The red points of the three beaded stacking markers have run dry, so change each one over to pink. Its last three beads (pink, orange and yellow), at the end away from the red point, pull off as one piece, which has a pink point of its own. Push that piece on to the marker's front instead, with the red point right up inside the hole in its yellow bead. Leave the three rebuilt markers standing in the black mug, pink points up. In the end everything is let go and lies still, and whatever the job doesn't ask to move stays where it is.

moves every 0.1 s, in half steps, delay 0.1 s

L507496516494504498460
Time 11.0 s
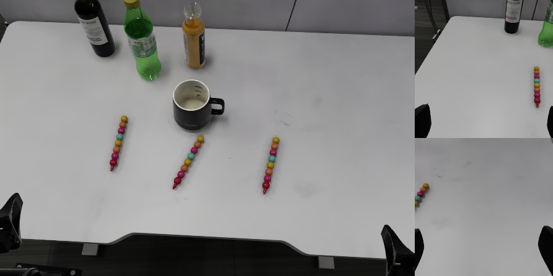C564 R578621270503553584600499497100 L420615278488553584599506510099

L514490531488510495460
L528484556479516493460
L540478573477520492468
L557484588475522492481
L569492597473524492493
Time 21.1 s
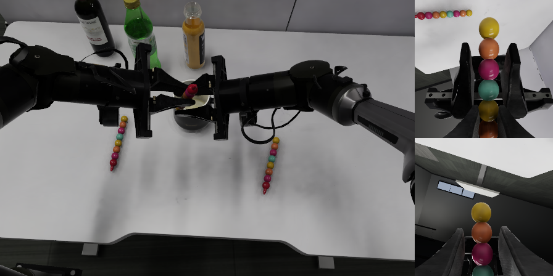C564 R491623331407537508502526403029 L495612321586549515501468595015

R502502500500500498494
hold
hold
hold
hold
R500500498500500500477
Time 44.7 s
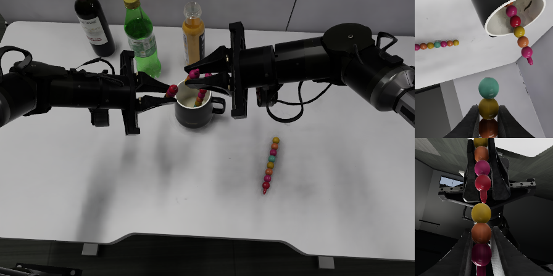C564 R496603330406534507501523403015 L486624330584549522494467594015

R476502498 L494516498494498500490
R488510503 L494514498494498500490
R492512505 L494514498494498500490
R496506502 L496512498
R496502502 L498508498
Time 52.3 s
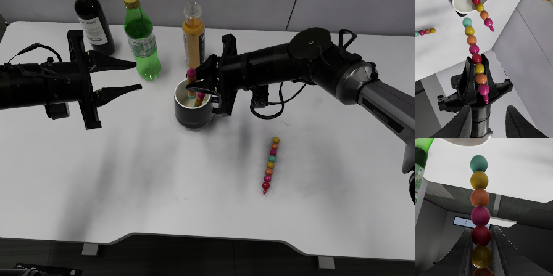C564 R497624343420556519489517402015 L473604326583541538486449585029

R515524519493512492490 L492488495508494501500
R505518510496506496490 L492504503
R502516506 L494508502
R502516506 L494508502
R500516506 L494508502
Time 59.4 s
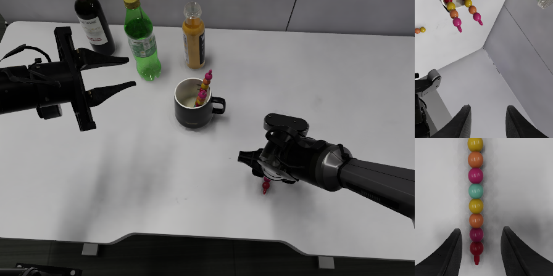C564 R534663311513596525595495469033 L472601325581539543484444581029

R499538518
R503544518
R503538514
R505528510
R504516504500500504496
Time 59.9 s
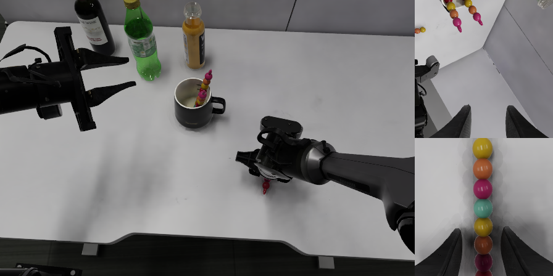C564 R534671315513596526595496468033 L472601325581539543484444581029

R504510502
R504506500
R504504500
R504504498
R504504498
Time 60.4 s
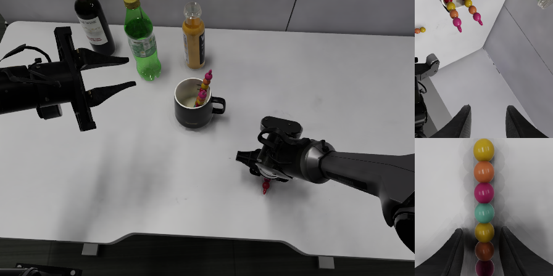C564 R534672315512596526595497468030 L472601325581539543484444581029

R502504498500500500493
R502502500500500500493
hold
hold
hold
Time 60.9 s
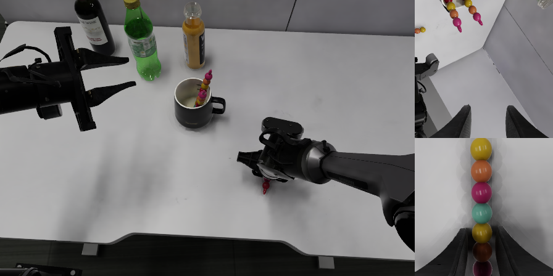C564 R535672315511596526595497468024 L472601325581539543484444581029

hold
R500500500500500500476
R500500500500500500476
R500500500500500500486
R500500500500500500486
R500500500500500500486
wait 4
R500470500 L508504501498504500500
R500440500 L518508505494506498500
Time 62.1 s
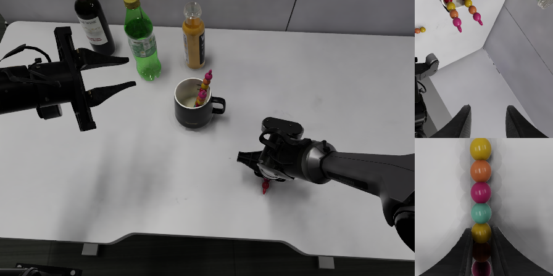C564 R535672315511596526595497468015 L472601325581539543484444581029

R491430489491518515490 L531512508490510499500
R482430479480536528490 L543514511488512497500
R464442471471550544490 L551518510486514497500
R449448466466556555490 L553520510486514497500
R434440473467556563490 L553520510486514499500
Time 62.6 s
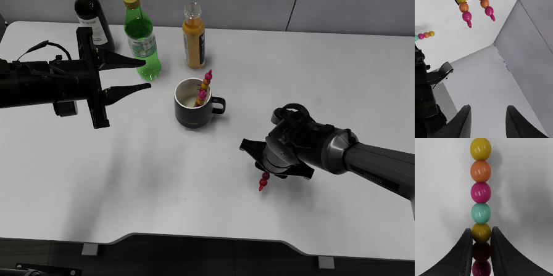C564 R532662313501599514586506449015 L478604326585541534489450586029

R422430482467556567490 L553520508486514499500
R416414498471552570490 L553522506488512499500
R413400510473550574490 L552524504488512499500
R414382526480546578490 L554524504488512499500
R416368536482544580490 L554524504488512499500
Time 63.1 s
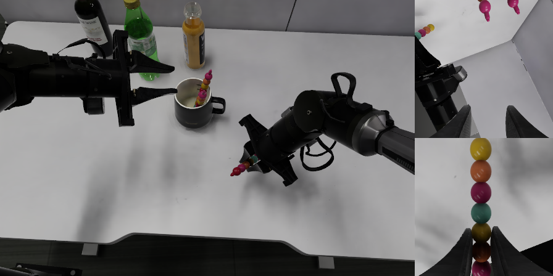C564 R521651312464593500555521419015 L488608327587543523497458591029

R427352549488542581490 L554524502490510499500
R438342557492540583490 L554524500490510501500
R456342561498536576490 L550522500492508501500
R468344561501532570490 L546520501492508501500
R482366549504524558490 L538516501494504500500
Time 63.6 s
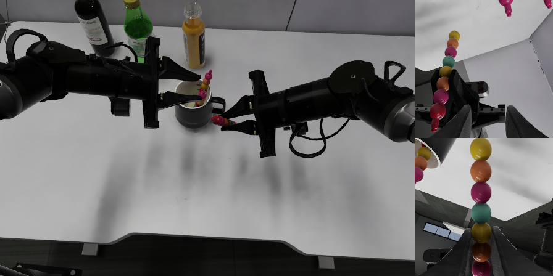C564 R511625325421560513506529405015 L499614327589544512505465594029

R489384537506518548490 L532512504
R493420519506510530490 L520506505
R494446506505502518490 L512502503
R494460500507498510490 L508498503
R496466498507498508490 L508498501
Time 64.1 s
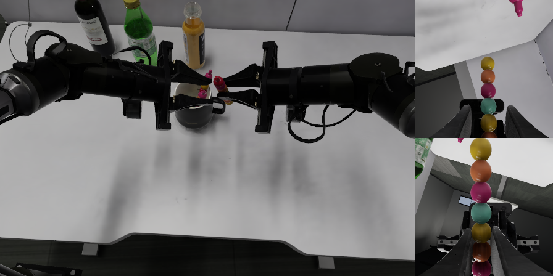C564 R510613331412542524488528405015 L503616327589545510506467594029

R496468496507498508490 L506498502
R496468496507498508490 L506498502
R496474496504498506490 L504498502
R498482498 L504500502
R498492500
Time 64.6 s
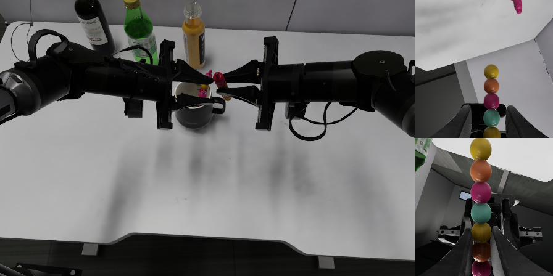C564 R510609331411539524488530405015 L503616327589545510506467594029

hold
hold
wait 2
L520508505500502498500
L541518511502504496500
L549520512502504494500
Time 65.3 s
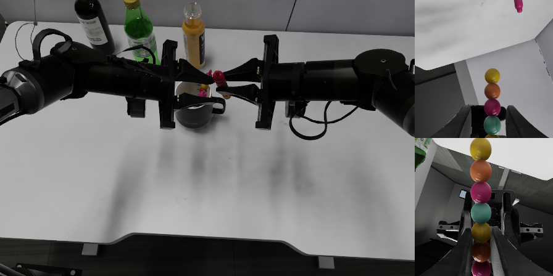C564 R510608331411539524488530406015 L505617328589544510506468595029

L547520511504502494500
L529510508
L512504505
L502498502
hold
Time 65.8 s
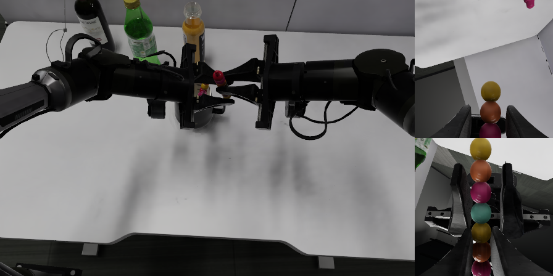C564 R509608331411539524488530406015 L512620329590542509505468595029

hold
L500498500502502502493
L500498500502502502493
hold
L498504496
L498504496
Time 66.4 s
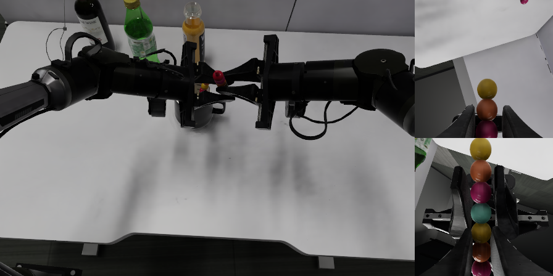C564 R509608331411539524488531406015 L512620330591541509506467594023

hold
L500502498500500500477
L500500498500500500477
L500500498500500500486
L500500498498500500486
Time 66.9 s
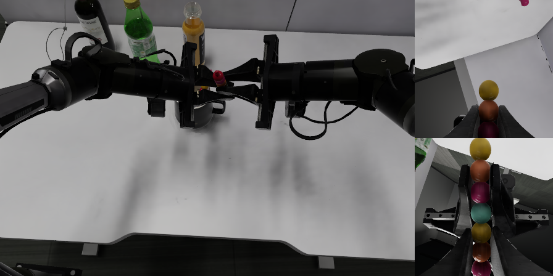C564 R509608331411539524488530406015 L512620329590542509506467594015

L500500498498500500486
L502514504
L507528510
L509542513
L511552517
L511548517
L509536515
L503522514
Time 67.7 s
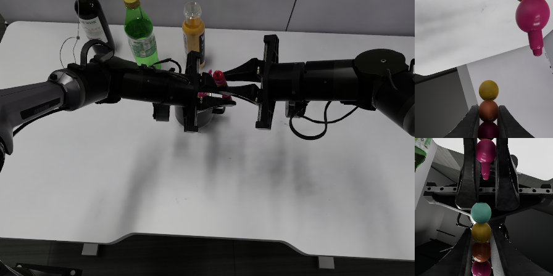C564 R510608331411539524488531406015 L513628331590543508507468594015

L497512512
L475500508
R500502500 L452492506
R501522510 L439462494
R503542518 L435432485
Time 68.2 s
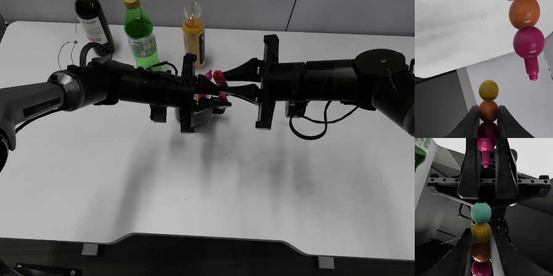C564 R509608331411538524488531406015 L510630332590543508507467594015

R504566526 L444406474
R506582530 L451396467
R506588530 L459404467
R506588530 L466412472
R505566520 L487430483
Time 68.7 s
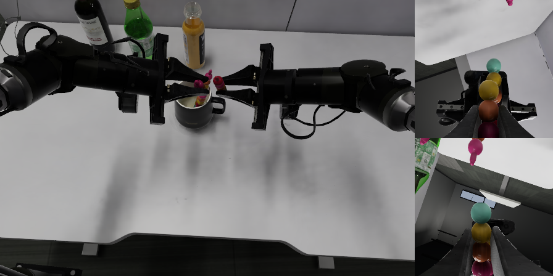C564 R510620337411538524487531406015 L500611327590542508507467594015

R503546510 L505444488
R502526502 L524466494
R502516498 L538480495
R502512496 L534494501
R502510496 L525504508
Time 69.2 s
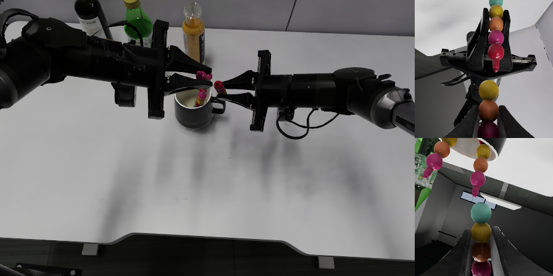C564 R510627340411538525487531406015 L503603324590542508507467594015

R502510494 L513510513
R502510496 L507508514
R500510496 L505502512
R500508496 L505498510
R500504496 L503496508
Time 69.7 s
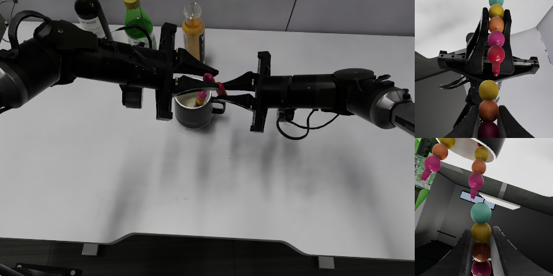C564 R510628339411538524488531406015 L505605325590543508507468594015

L503496508
L503496508
L502498506
hold
hold
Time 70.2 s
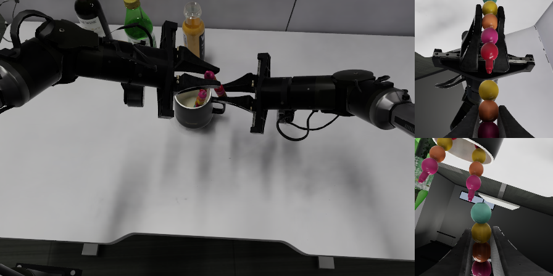C564 R511628339411539524488530405015 L505605326590542509506467594015

hold
hold
L504504502
L508508501
L506508502
L504504500
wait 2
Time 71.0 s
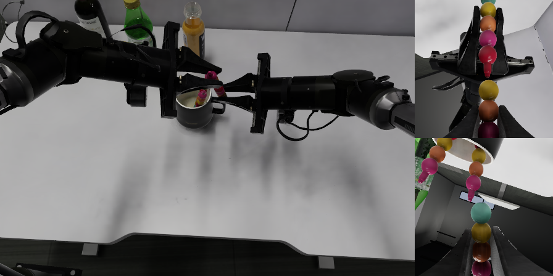C564 R511628339411539524488530405015 L506605326590542509506467594015

hold
L502504500
L502506500
L502508500
L502508500
L500510500
L500512500
L500516502
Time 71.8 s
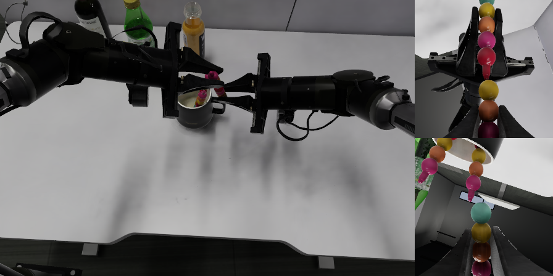C564 R511628339411539524488530405015 L507606327590542509506466594015

L502520502
L502526504
L502532506
L500530504
R496496498 L498528500
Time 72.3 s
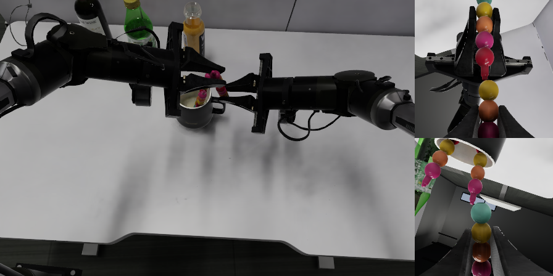C564 R512629340411539525487530405015 L508607327591540509506465594015

R496496498 L498528498
R496496496 L496528498
R496496498 L496526498
R496496498 L496526498496500504490
R496494496 L496524498
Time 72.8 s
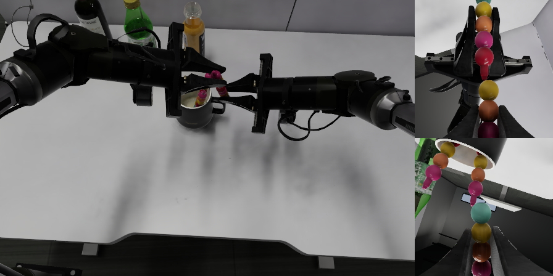C564 R512629340412540525487530405015 L508607328591540509506465593015

R496492498 L498520498
R496490498 L498518498
R498490498 L498516498
R498488500 L498514498
R496488500 L498512498
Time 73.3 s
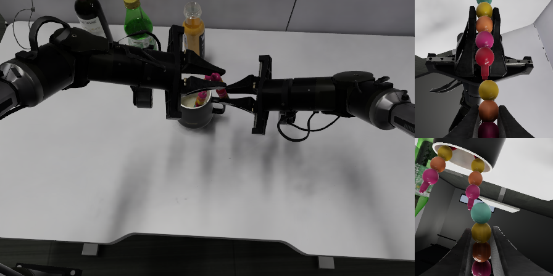C564 R512630339412540524488530405015 L508608327591540509506465594015

R498490500 L498512498
R498490500 L496496494
R498490500 L491482489
R498490500 L489474487
R500494502 L489470487
R504498506 L491476491
R506504506 L494480494
R509516507498504496490 L496478496
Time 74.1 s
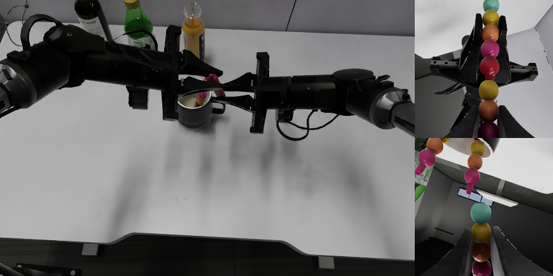C564 R510627338410537522489531405015 L507607326590542509506468594015

R511516507498504496490 L496478496
R509514507498504496490 L496478496
R506514506 L496478496
R506514506 L498480496
R506514506 L500482498
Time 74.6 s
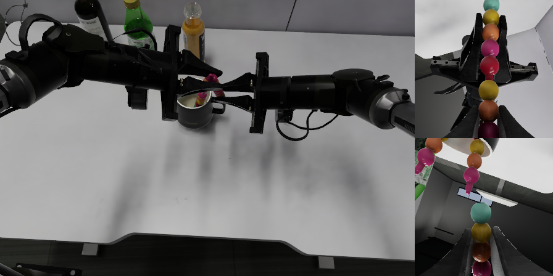C564 R510627338410537522489531405015 L506607326590542509506468594015

R506512506 L502484498
R506512504 L502486498
R504510504 L502490498
R500508498 L502494500
R496506494 L500496504
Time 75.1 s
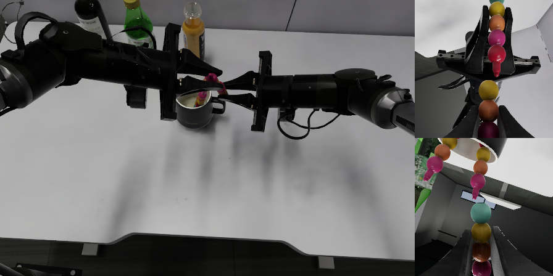C564 R511627340411538525487531406015 L506605325590542508507467594015

R496506494 L500496504
R496504494 L500496502
R498504494
R498504496
R500502496
R500502496
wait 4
L501502508
L503506512
L503508514
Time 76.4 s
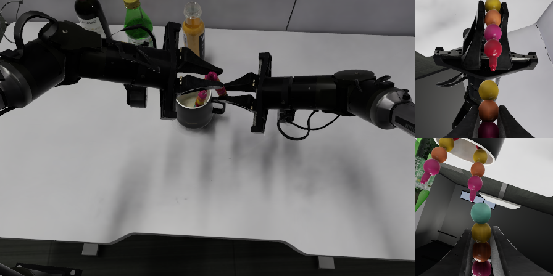C564 R511628339411538524487530405015 L507604325591542508507466594015

L501510510
L501510508
L500508506
L500508504
L500508504
L500508504
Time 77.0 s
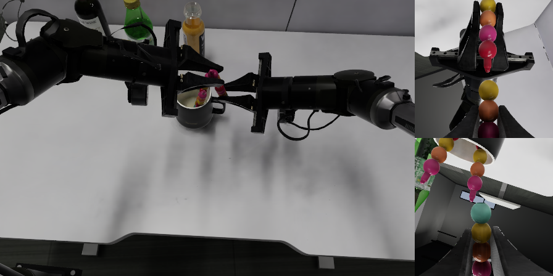C564 R511628339411538524487530405015 L507604326591541508507467594015

L500504502
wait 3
L500502500
L500504500
hold
hold
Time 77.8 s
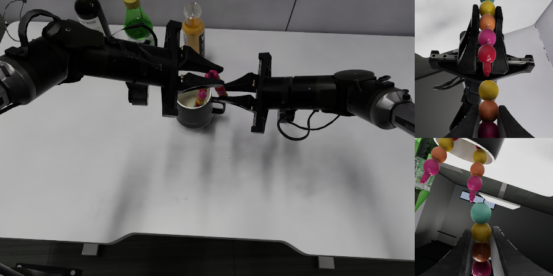C564 R511628339411538524487530405015 L507605327591542508507466594015

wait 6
L500504498
L498506496
L498506496
L500502496
hold
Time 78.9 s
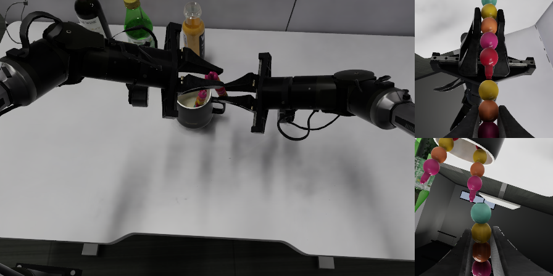C564 R511628339411538524487530405015 L507606326591542508507467594015

hold
L500500498
hold
L500500500
hold
L502502502
L502506502
L502512504
L502516506
L505522508
L505526508
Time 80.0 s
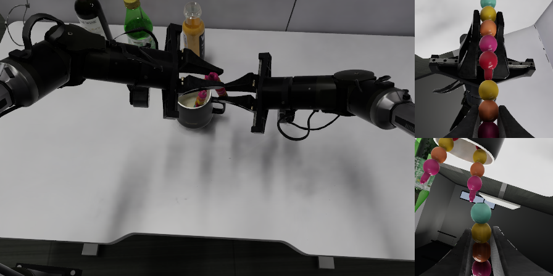C564 R511628339411538524487530405015 L507607327591541509507466594015

L502522506
L500516506
L500514506
L500514504
L500514504
L498514504
L498512504
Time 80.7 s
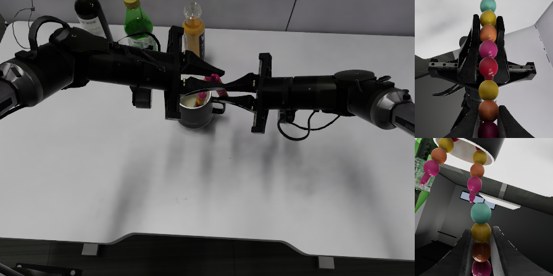C564 R511628339411539524487530405015 L508609327591541508507466594015

L500508502
hold
hold
L498502500500500500514
L498502500500500500511
L500502500500500500507
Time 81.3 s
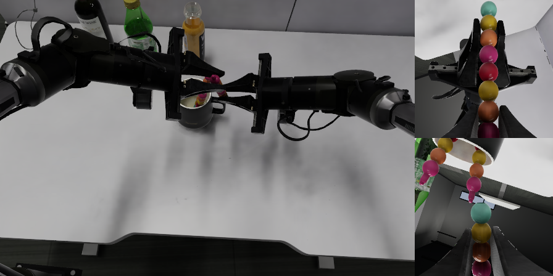C564 R511628339411539524488530405015 L507610328591541509506467594021

L502494496
L502492496
L502492496
L508520505
L517546515
L515544515
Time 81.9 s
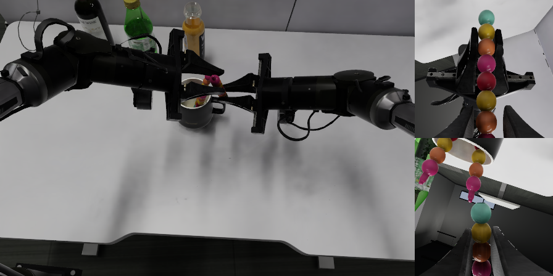C564 R511628339411538524488530405015 L508613329590542509506466594025

L513528509
L508506501
L506496498
L506496498498500500475
L506498498498500500475
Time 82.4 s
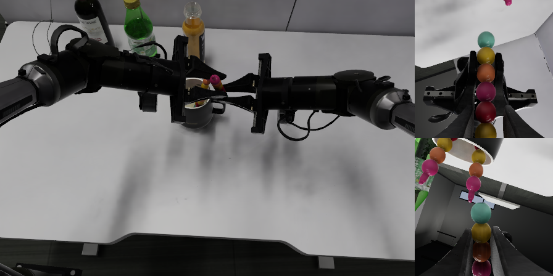C564 R511628339411538524487530405015 L509617330590542509507466594020

L504496500500498500485
L504496500500498500485
L504496500500498500485
R500500500500500500516 L504496500
R498500500500500500516 L504496500
R498500500500500500512 L502496500
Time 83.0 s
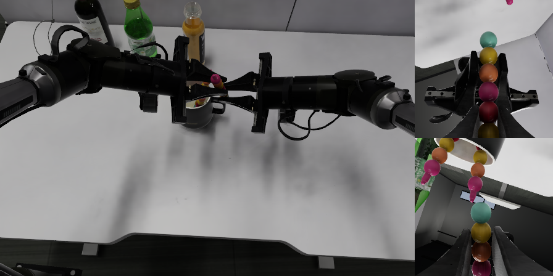C564 R511628339411538524487530405023 L509617330590542509506466594015

L500496500
L500496500
L500496500
hold
R522492494
R543482489
R557464478504502500500 L486492523510492503490
R564450471506502498500 L471488548523484508490
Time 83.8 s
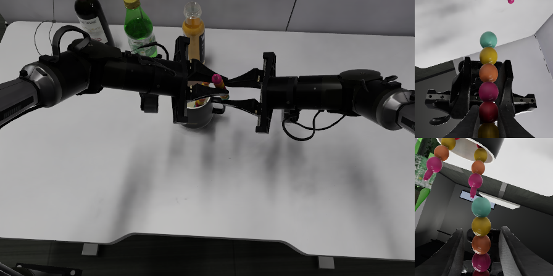C564 R514626338411538525487531406029 L509617330590542510506466594015

R565426453510506497500 L441496577527472516490
R566410439514510497500 L417506596530466522490
R563406427518512495500 L415542568501472518490
R559410423520514495500 L424576532475482512490
R547434432518512495500 L450582498462492505490
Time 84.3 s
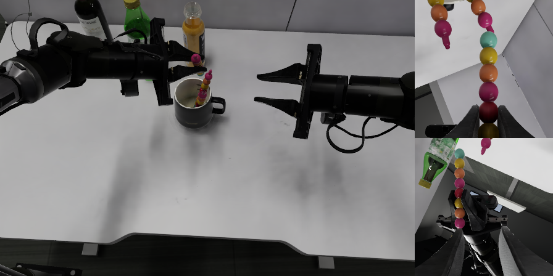C564 R527608328413536534483543411029 L498618343583548529493457590015

R536454443514512495500 L470582476458498499490
R522480468506508496500 L486554477470500500490
R513496487 L493532484482502501490
R510504499 L495520492492502503490
R510506501 L496518494
